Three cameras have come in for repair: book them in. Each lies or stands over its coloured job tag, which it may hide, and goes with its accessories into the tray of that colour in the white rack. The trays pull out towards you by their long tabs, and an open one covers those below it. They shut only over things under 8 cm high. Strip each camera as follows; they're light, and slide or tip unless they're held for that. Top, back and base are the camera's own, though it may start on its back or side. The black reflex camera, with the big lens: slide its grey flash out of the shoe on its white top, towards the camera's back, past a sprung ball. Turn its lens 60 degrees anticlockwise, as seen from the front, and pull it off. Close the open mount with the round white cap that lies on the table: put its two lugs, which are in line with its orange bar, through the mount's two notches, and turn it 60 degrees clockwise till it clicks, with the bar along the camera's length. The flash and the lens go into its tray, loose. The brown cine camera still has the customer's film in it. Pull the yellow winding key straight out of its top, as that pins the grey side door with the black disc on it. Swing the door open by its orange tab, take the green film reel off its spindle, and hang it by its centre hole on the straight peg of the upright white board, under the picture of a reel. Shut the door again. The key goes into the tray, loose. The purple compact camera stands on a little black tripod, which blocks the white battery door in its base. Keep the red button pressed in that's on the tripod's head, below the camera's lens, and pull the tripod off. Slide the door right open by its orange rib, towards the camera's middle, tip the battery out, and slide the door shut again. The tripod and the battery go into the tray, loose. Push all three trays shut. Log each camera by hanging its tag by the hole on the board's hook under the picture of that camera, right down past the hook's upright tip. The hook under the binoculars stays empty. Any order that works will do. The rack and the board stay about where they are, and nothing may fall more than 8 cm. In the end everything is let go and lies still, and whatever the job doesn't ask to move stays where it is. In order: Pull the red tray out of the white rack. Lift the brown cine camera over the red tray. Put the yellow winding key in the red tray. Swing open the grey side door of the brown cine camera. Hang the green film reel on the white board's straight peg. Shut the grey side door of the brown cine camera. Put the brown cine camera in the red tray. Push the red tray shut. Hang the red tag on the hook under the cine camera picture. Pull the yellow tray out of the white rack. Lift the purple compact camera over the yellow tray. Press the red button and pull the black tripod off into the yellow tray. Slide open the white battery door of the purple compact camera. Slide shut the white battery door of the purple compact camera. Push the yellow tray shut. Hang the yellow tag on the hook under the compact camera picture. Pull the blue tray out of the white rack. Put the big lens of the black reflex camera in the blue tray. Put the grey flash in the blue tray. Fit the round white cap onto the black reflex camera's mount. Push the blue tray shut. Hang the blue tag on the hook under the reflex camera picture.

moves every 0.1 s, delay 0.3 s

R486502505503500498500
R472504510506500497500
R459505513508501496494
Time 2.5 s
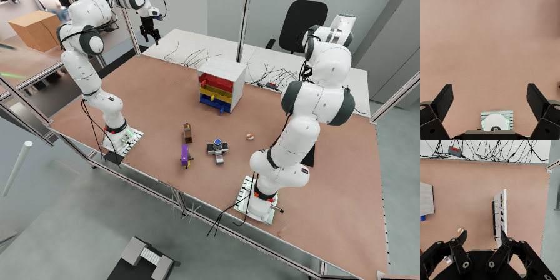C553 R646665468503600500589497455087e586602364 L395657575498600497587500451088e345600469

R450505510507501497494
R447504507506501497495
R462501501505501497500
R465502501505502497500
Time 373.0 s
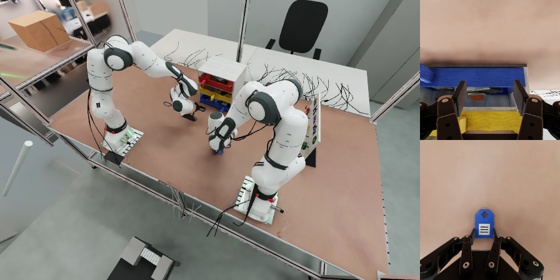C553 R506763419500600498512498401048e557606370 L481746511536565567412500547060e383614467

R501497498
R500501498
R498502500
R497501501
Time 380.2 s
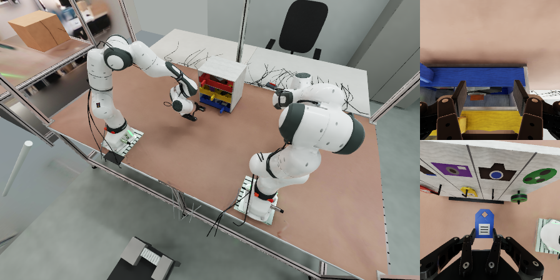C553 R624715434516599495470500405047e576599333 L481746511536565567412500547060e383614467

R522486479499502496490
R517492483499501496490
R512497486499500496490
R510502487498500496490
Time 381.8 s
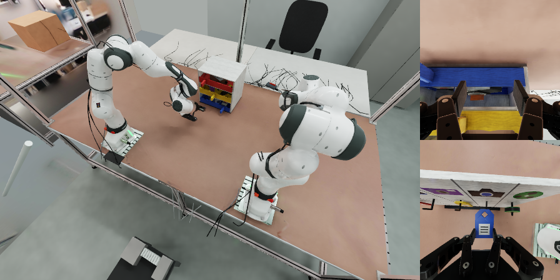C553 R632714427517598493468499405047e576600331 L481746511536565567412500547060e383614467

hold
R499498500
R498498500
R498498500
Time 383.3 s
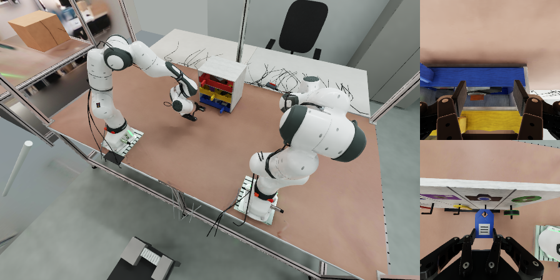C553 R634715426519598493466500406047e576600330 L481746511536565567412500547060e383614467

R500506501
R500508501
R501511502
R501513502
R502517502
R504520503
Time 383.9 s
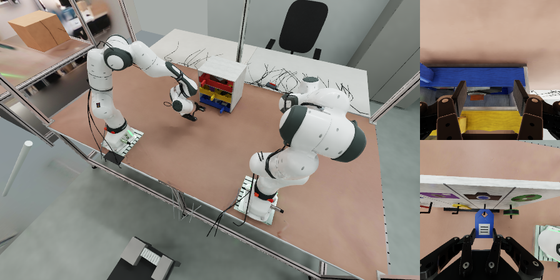C553 R633715425519598493467500406047e576600330 L481746511536565567412500547060e383614467

R505523503
R506526503
R505524500
R505521499
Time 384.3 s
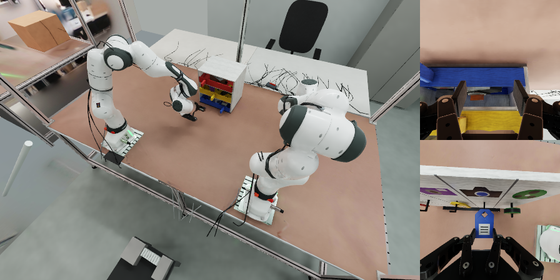C553 R632718426519598495467501405047e576600330 L481746511536565567412500547060e383614467

R505519499497501497490
R506517499495502492490
R506516499494501488490
R506516501494501486490
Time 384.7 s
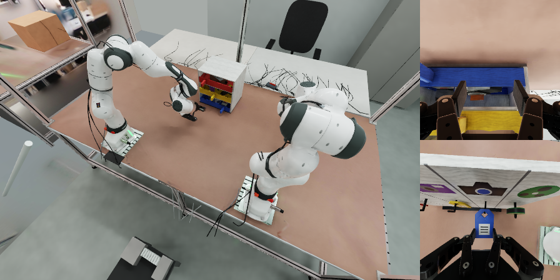C553 R633721426520598495468502405047e577599332 L481746511536565567412500547060e383614467

R506516501493501486490
R506517501493501486490
R506517500493501486490
R507516499492502485490
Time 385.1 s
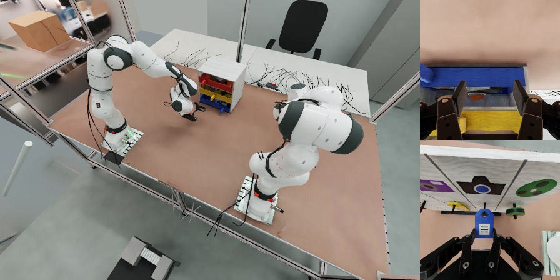C553 R634724425533594490468502405047e576599335 L481746511536565567412500547060e383614467

R508515498491502485490
R508515498491502486490
R509515497491503486490
R509515498491503486490
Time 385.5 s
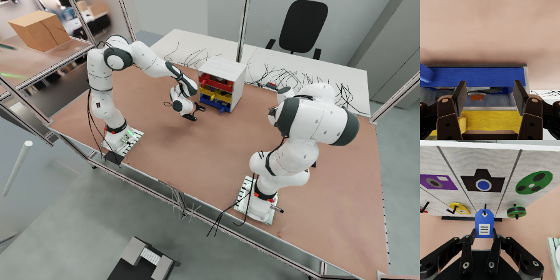C553 R635726426548587487468503405047e575599341 L481746511536565567412500547060e383614467

R509515498491503485490
R508516500491503485490
R506514501493503490490
R505513501494503495490
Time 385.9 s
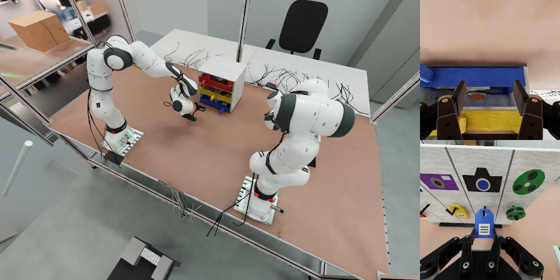C553 R636728424562577482469503405047e576599347 L481746511536565567412500547060e383614467

R503511501496502499490
R503509501496502500490
R503507501497502500490
R503507502497502500490
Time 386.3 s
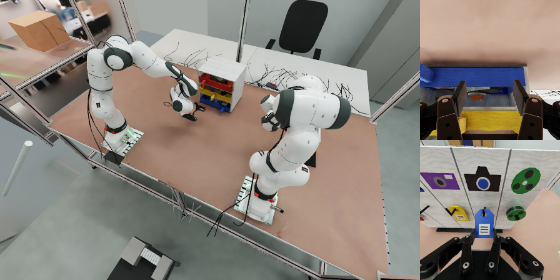C553 R638729424569569478468502405047e577599353 L481746511536565567412500547060e383614467

R503506502497502500490
R502506502
R500504503
R499502502
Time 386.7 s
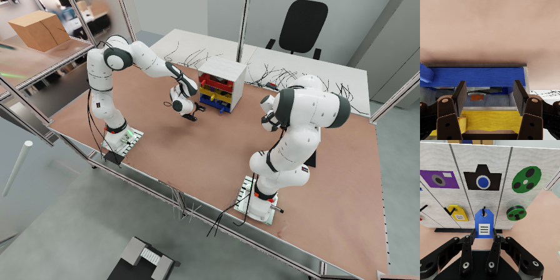C553 R638730424569568477467501406047e577600355 L481746511536565567412500547060e383614467

hold
R498499501
R497499501
R497499501
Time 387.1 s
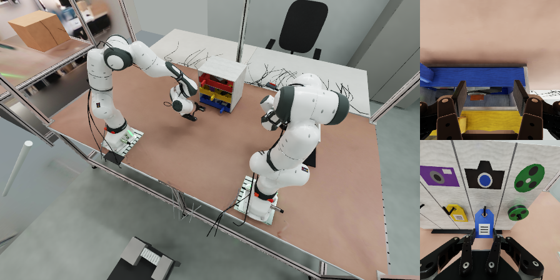C553 R639732424570567474466499406047e578600359 L481746511536565567412500547060e383614467

R497499501
R497499501
R497499501
R497500501
R498500501
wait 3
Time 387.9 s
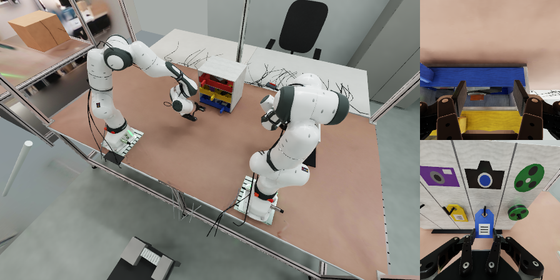C553 R639731424569567474465499406047e578600359 L481746511536565567412500547060e383614467

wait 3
R499501499500499501519
R499501499500499501519
R500501499500499501519
R501500497500500500514
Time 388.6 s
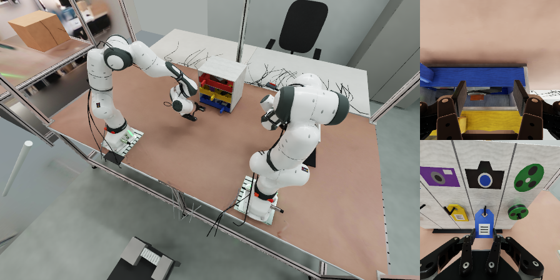C553 R638731425569568474465500406047e578600358 L481746511536565567412500547060e383614467

R504498492
R504498492
R504497493
R504496494
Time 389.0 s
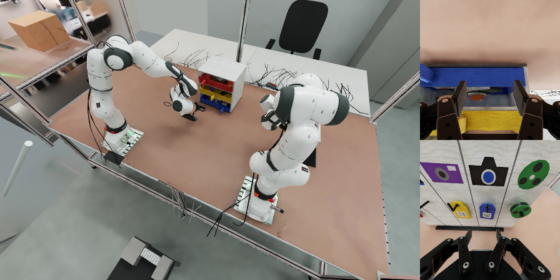C553 R637732426568569477468500405066e578600358 L481746511536565567412500547060e383614467

R503496496
R502497498
R501498499
R490489504
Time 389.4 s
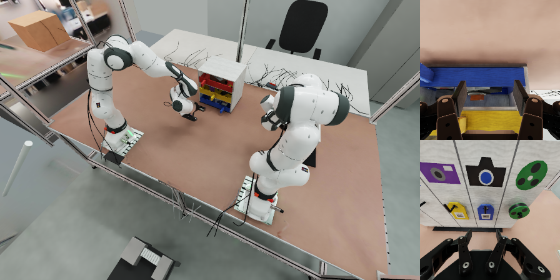C553 R638732425568569475467499406066e578600358 L481746511536565567412500547060e383614467

R479480508
R469471512
R462464516
R472472515
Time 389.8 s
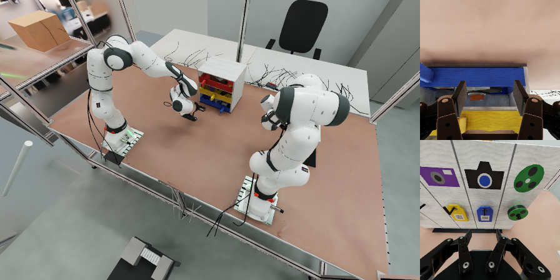C553 R637730424568568474465500406066e577600356 L481746511536565567412500547060e383614467

R483482511
R492493508
R496500506
R496502505
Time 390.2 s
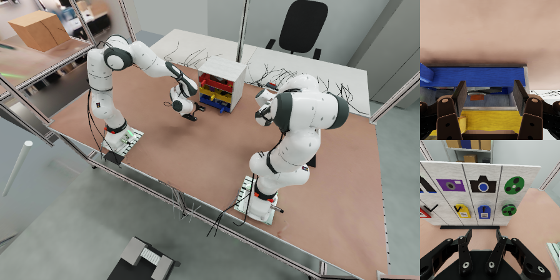C553 R629721427570568476466501406066e574599351 L481746511536565567412500547060e383614467

R496502505
R497502506
R497502506
R498502505
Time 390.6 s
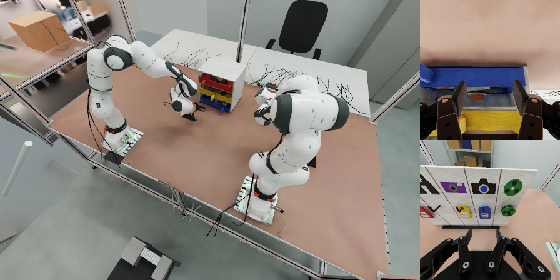C553 R629721427569568476466501406066e573599350 L481746511536565567412500547060e383614467

R499503504
R500503503
R500502501
hold
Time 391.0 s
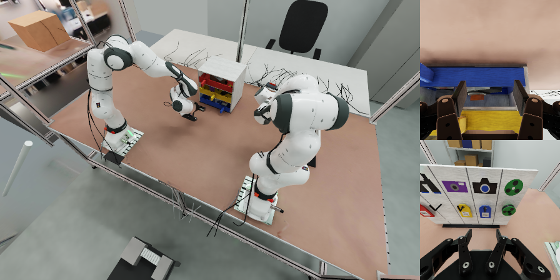C553 R628720428569568476467500406066e574599350 L481746511536565567412500547060e383614467

hold
hold
hold
hold
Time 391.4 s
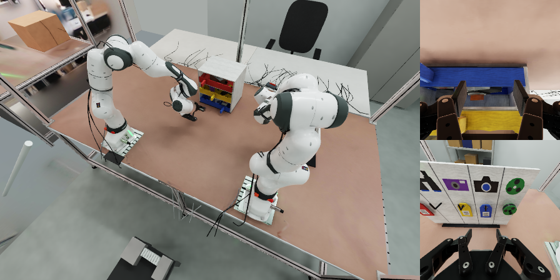C553 R628721428569568475466499406066e574599352 L481746511536565567412500547060e383614467

hold
hold
hold
hold
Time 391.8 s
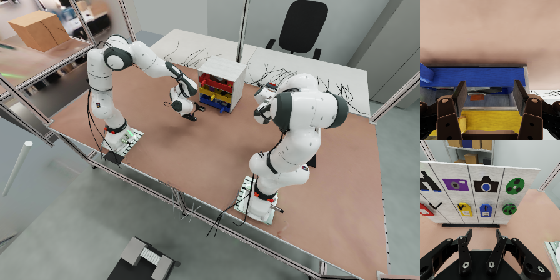C553 R628721428569568475466499406066e574599352 L481746511536565567412500547060e383614467

hold
hold
hold
hold
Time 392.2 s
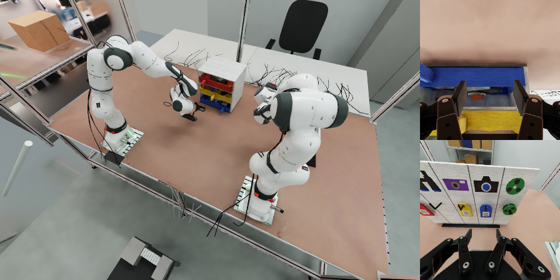C553 R628721428569568475466499406066e574599352 L481746511536565567412500547060e383614467

hold
hold
hold
hold
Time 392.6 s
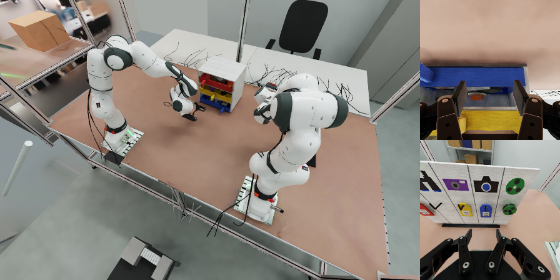C553 R628721428569568475466499406066e574599352 L481746511536565567412500547060e383614467

done
